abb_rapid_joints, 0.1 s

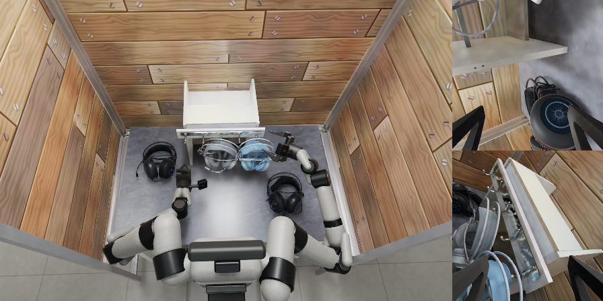R joints 16 56 32 -136 29 -1 -53, 462 -179 440, 54 81 -20, 72 -32 62, 74. L joints -5 55 -50 -121 -47 47 -2, 460 184 154, 89 0 -46, -46 3 -89, 79. Camera -105 16 1394, 48 -2 -88, -2 -100 2
T_ROB_R: MoveAbsJ [15.6,55.7,31.7,-136.1,28.9,-1.5,-53.0], vmax, fine, tool0;
T_ROB_R: g_MoveTo 73.6;
T_ROB_L: MoveAbsJ [-4.9,54.7,-49.5,-120.9,-46.9,46.7,-2.0], vmax, fine, tool0;
T_ROB_L: g_MoveTo 78.7;

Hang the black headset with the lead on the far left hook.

T_ROB_R: g_MoveTo 74.3;
T_ROB_L: MoveAbsJ [-2.8,56.3,-45.5,-123.5,-40.1,46.4,-1.8], vmax, fine, tool0;
T_ROB_L: g_MoveTo 80.3;
